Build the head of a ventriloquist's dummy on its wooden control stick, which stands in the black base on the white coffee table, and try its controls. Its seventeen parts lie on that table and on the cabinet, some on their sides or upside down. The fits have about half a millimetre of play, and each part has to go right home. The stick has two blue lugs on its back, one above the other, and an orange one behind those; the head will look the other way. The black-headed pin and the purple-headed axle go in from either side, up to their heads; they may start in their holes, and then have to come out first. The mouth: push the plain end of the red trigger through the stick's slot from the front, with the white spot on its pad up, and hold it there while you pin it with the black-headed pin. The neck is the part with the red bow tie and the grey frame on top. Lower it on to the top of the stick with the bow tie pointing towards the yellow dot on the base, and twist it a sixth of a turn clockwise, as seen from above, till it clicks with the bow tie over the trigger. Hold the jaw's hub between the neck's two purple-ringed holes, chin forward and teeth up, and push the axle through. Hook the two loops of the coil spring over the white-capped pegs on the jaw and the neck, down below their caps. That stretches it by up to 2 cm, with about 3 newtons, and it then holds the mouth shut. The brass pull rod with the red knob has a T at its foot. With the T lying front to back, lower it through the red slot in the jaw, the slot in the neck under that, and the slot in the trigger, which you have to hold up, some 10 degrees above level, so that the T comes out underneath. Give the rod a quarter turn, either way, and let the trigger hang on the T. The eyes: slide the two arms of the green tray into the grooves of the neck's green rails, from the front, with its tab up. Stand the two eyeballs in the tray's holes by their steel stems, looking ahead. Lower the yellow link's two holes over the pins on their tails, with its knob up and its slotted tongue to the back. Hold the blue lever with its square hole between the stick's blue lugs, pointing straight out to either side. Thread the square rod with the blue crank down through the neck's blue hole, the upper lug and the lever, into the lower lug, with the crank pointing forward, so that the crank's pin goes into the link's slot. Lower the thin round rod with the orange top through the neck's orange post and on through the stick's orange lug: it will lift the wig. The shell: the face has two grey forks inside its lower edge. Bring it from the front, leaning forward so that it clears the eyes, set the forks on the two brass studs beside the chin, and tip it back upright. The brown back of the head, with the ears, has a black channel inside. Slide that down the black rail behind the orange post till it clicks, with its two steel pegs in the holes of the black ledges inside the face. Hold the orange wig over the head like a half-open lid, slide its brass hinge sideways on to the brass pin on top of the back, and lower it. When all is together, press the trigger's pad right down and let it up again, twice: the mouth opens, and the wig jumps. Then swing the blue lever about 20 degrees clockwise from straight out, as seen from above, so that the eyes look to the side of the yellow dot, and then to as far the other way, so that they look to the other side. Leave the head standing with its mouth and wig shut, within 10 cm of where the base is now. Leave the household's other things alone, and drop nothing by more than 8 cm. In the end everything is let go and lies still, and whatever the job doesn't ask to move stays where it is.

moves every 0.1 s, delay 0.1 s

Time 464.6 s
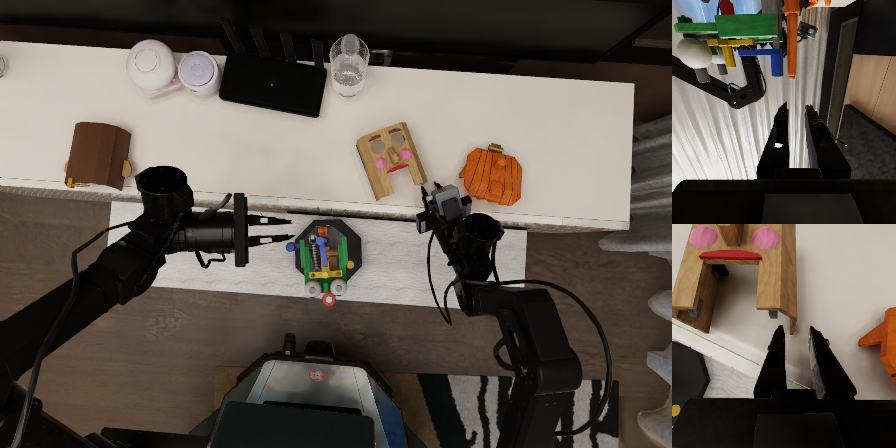C587 R546709282471549582594499534020 L485657259597526503497498600016

R496504505
R496504506
R496504507
R496504506
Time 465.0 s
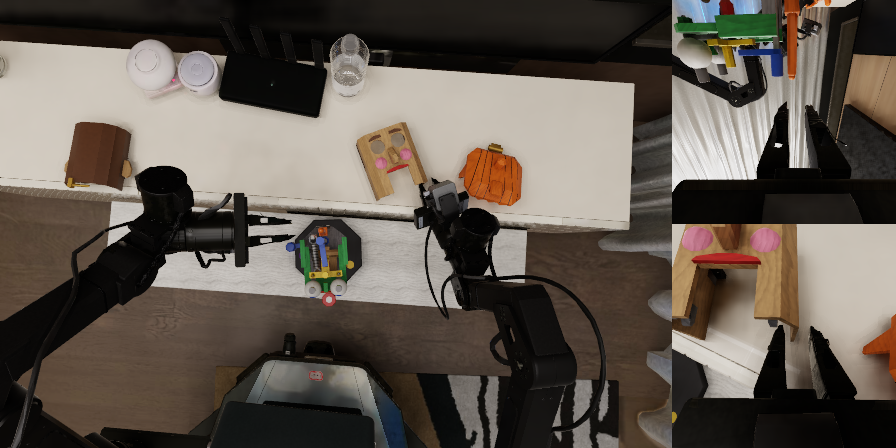C587 R545711284471549582594499534020 L485657259597526503497498600016

R497503504
R498502502500500500480
R498501501500500500480
R498500501500500500491
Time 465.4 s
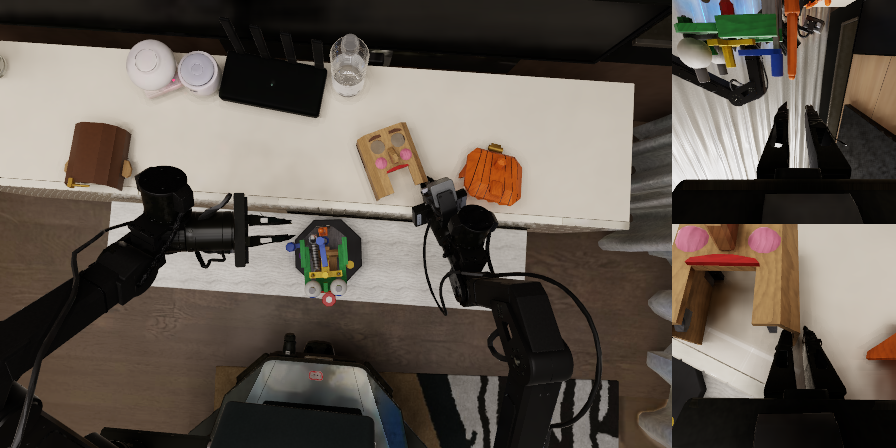C587 R545711285471549582594499534006 L485657259597526503497498600016

R498500501
hold
hold
hold
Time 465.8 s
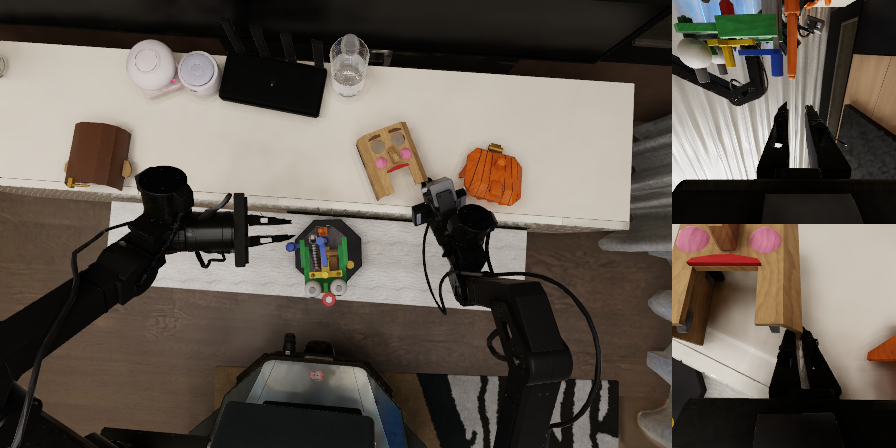C587 R545711285471549582594499534004 L485657259597526503497498600016

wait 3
R500486500
R501472500
R497461499501499502497
R494451502503499504497
R493454503504498505497
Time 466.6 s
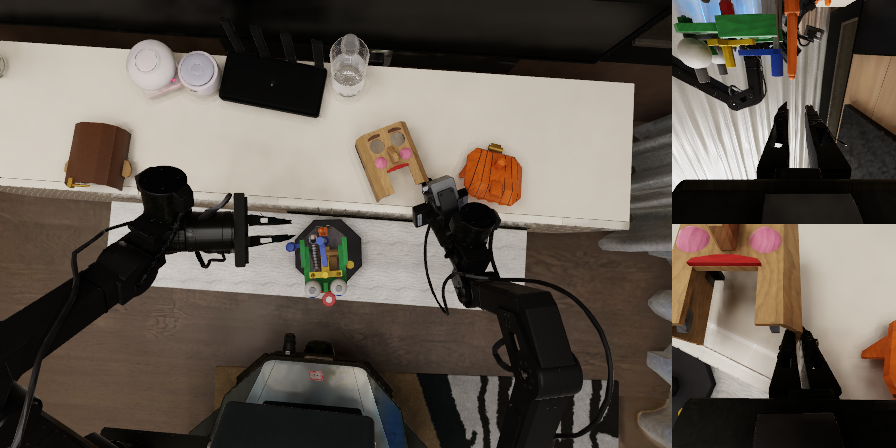C587 R544703284470552580594502534004 L485657259597526503497498600016

R491455500503497506497
R490455497503497507497
R488451496503496508497
R492463498504497506497
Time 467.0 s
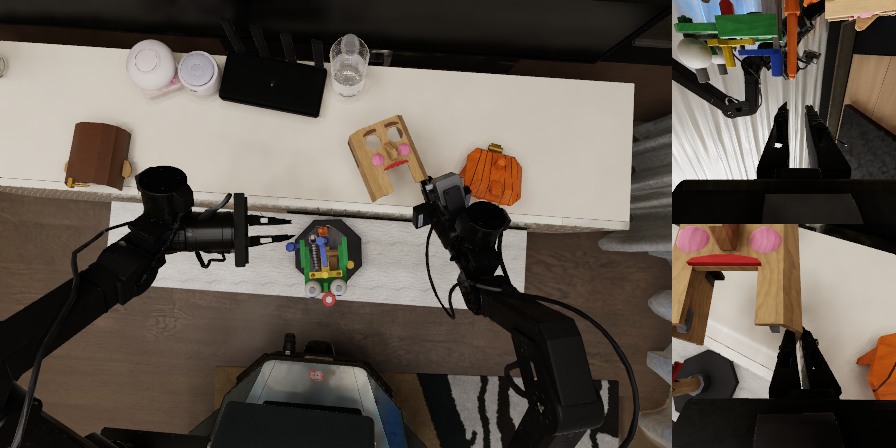C587 R539690283462548579592510538004 L485657259597526503497498600016

R493464496503497506497
R491462493502497508497
R489455490502496509497
R493464494503497506497
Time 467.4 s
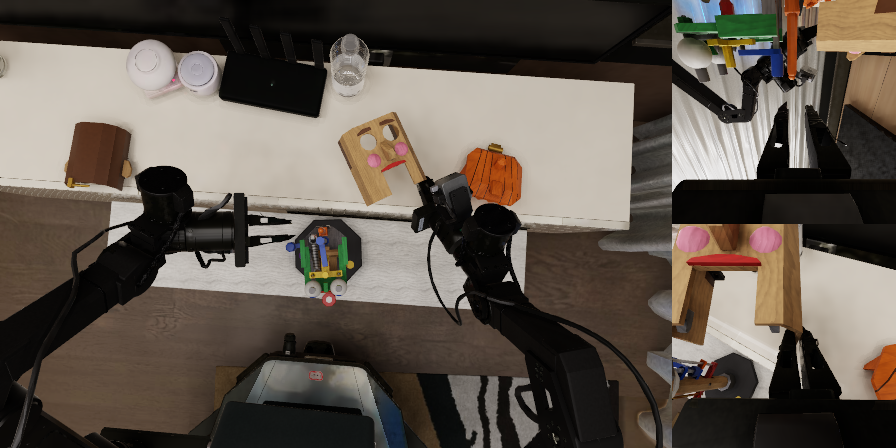C587 R536681281456545578590517541004 L485657259597526503497498600016

R493466492502497506497
R492464488501496507497
R490457485502495509497
R494465491503497506497
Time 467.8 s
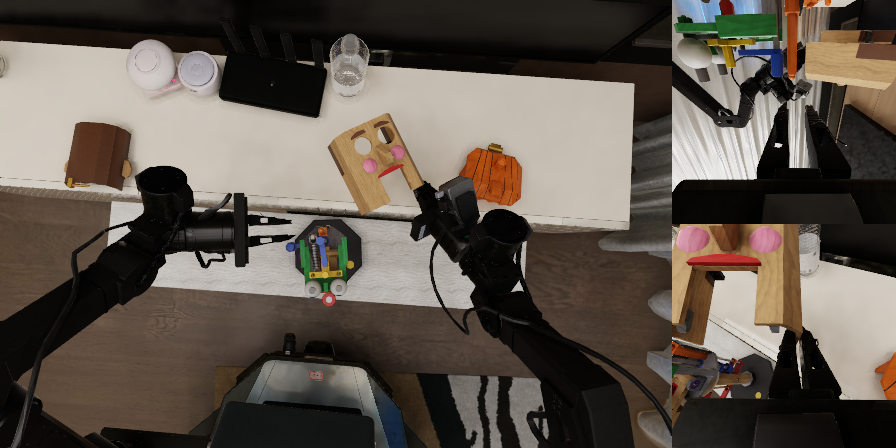C587 R532669276448540575585526546004 L485657259597526503497498600016

R494467489502497506497
R493466485501496507497
R491460481501494509497
R495466487502496506497
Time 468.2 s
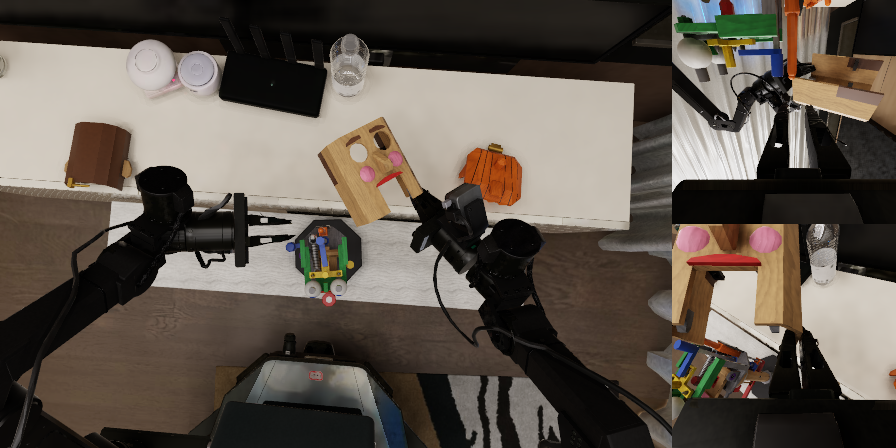C587 R530660272442537572581532549004 L485657259597526503497498600016

R494469484501496507497
R491470479499494509497
R489467474498493510497
R489470470496492511497
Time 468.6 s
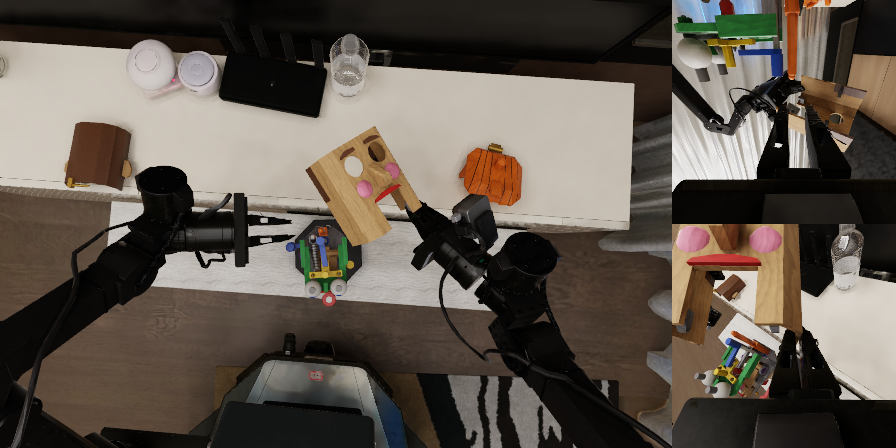C587 R526649265432532567573543553004 L485657259597526503497498600016

R486474467494491512497
R491483476495493508497
R490489475494492508497
R487492470491491510497
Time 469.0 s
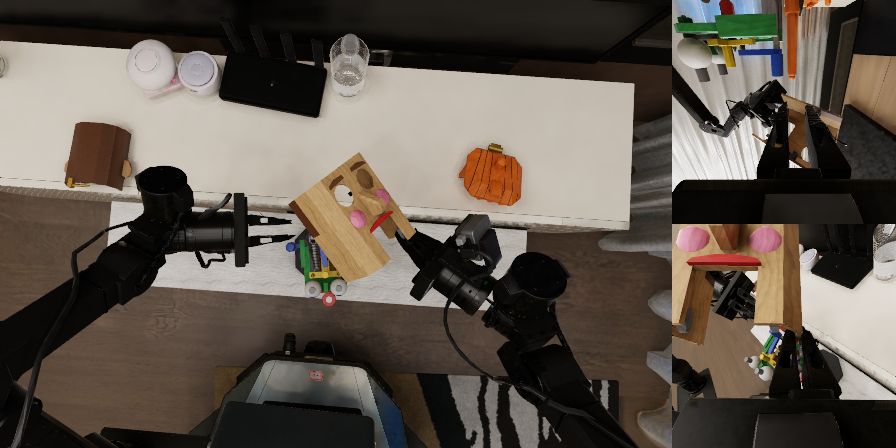C587 R521644256423528557562556556004 L485657259597526503497498600016

R484496466488490510497
R484499466487489509497
R485504468486489509497
R486507469486489508497
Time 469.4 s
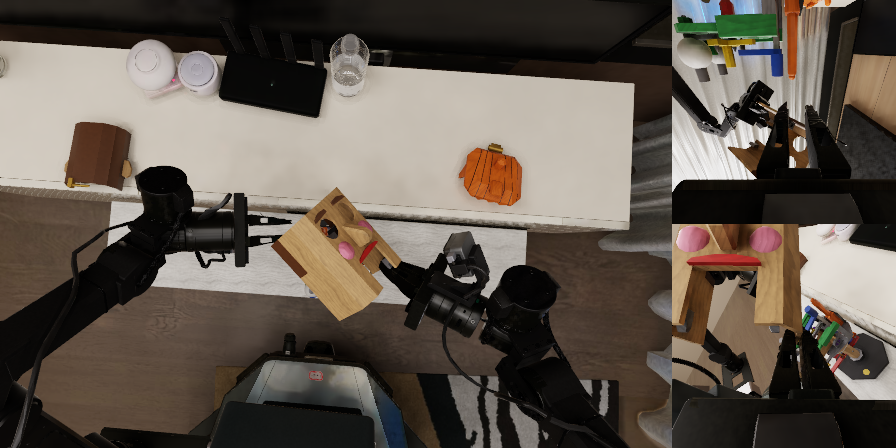C587 R515644244413526542546573551004 L485657259597526503497498600016

R486510470485490507497
R486511470484490507497
R487512470484490507497
R488513470484490506497
